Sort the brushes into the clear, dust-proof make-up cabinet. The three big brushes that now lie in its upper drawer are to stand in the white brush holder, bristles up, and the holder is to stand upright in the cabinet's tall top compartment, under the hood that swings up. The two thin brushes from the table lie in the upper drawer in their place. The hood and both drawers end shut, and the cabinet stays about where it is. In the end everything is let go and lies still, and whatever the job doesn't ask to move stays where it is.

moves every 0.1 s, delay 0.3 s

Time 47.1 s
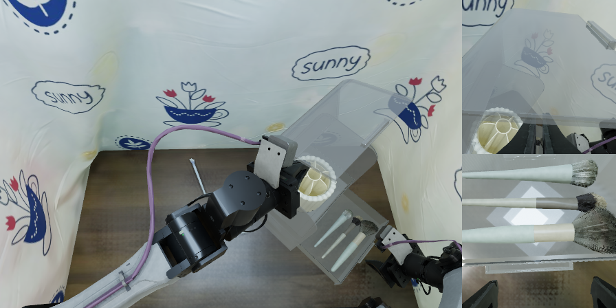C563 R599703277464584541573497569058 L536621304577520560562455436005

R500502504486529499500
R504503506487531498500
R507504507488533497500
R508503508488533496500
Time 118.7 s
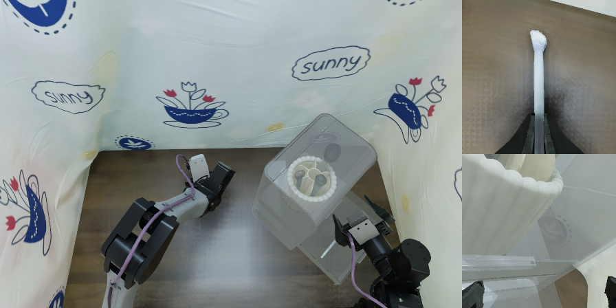C563 R581686303474528592573444538089 L475731341473575560593503538006

R502506493484499497500 L515476471500510503495
R504507492484500497500 L512482470500510504495
R507507491483501496500 L511484467500510505495
R508504492481502495500 L513482460500513506495
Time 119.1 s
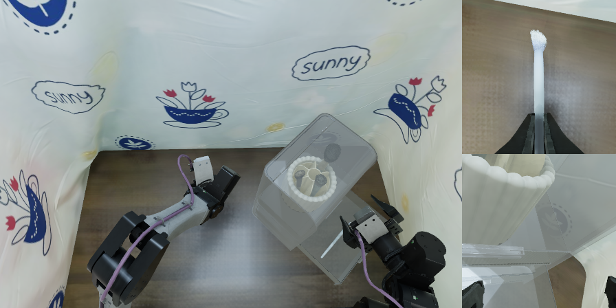C563 R583684302473539588571446545089 L480721334477575563596505529006

R507503493485502495500 L515480469501511504495
R507504491484502495500 L514478470501511503495
R507505490483501495500 L513480469501510503495
R508503491481501495500 L514481461500512505495
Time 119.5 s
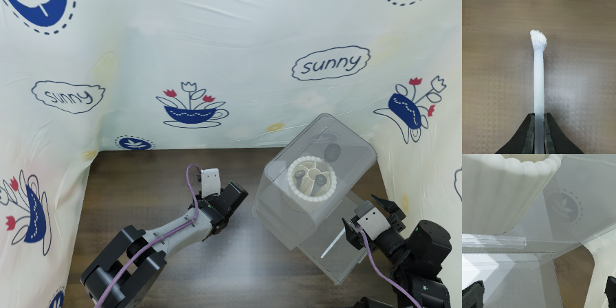C563 R585685302474552582570451553089 L485720323481575563598511517006

R506503491485501495500 L512483468501510504495
R506504489484501495500 L512483468501509503495
R507506487482501495500 L512484467501509503495
R509502488481502495500 L515482462501510504495
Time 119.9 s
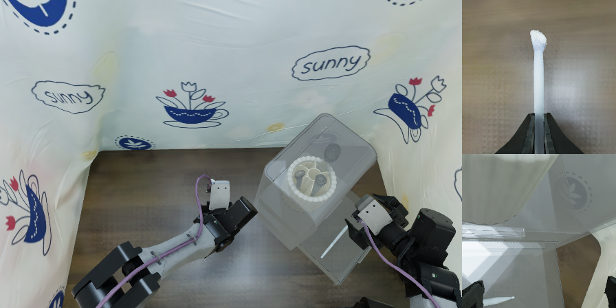C563 R586685302477564574568457559089 L491716314486575565599515504006

R508502489485501496500 L513483469501508502495
R510507485484501496500 L512483471502507502495
R512508483483501496500 L513482471502506501495
R515507483481502495500 L518479466502508501495
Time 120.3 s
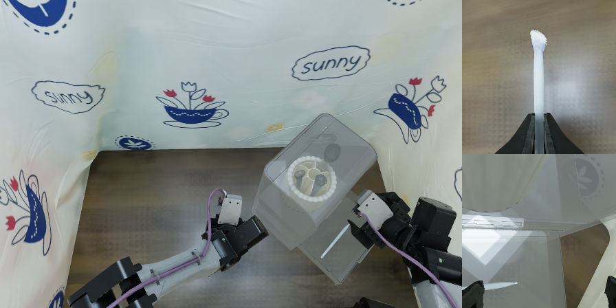C563 R588686302480574564567463564089 L497713303491575566598519491006

R513506485484502496500 L517479472502506499495
R516509481483502496500 L518476475503505497495
R520511479482502496500 L519476475503504497495
R524513478480502496500 L524475469503506497495
